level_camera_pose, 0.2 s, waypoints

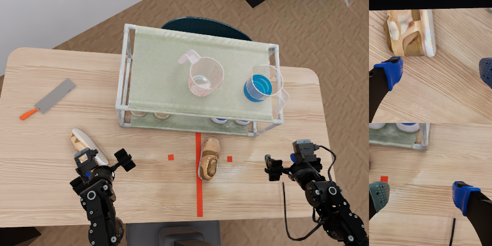R 412 711 108, -4 83 55, 100 0 8, 77. L -103 778 86, -10 89 44, 82 -18 55, 94. Camera 864, 16 95 27, 99 -17 0
R603678277496583555600500508077 L474694271490589544582482555094

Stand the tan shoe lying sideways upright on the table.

R602678276495583555600500508077 L467696270488590542577481561094
